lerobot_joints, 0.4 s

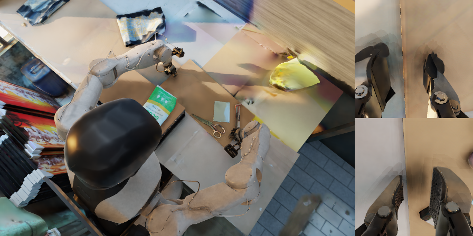R joints 18 -65 -59 -58 -118 -7 -53, 505 -258 16, -6 20 -98, 4 98 19, 27. L joints 18 -58 -18 -51 4 11 -66, 560 270 15, 15 -19 -97, -3 -98 18, 30. Camera 125 -174 1198, 20 19 -96, 68 -73 0
{"right_j1.pos": 18.5, "right_j2.pos": -65.5, "right_j3.pos": -59.3, "right_j4.pos": -57.9, "right_j5.pos": -118.3, "right_j6.pos": -6.8, "right_j7.pos": -53.3, "right_grip.pos": 22, "left_j1.pos": 18.1, "left_j2.pos": -57.8, "left_j3.pos": -18.4, "left_j4.pos": -51.1, "left_j5.pos": 3.9, "left_j6.pos": 10.9, "left_j7.pos": -66.3, "left_grip.pos": 25}

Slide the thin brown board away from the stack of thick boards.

{"right_j1.pos": 18.1, "right_j2.pos": -65.8, "right_j3.pos": -59.1, "right_j4.pos": -57.7, "right_j5.pos": -118.1, "right_j6.pos": -7.1, "right_j7.pos": -53.0, "right_grip.pos": 21, "left_j1.pos": 18.2, "left_j2.pos": -58.3, "left_j3.pos": -18.3, "left_j4.pos": -51.7, "left_j5.pos": 3.9, "left_j6.pos": 11.9, "left_j7.pos": -66.2, "left_grip.pos": 25}
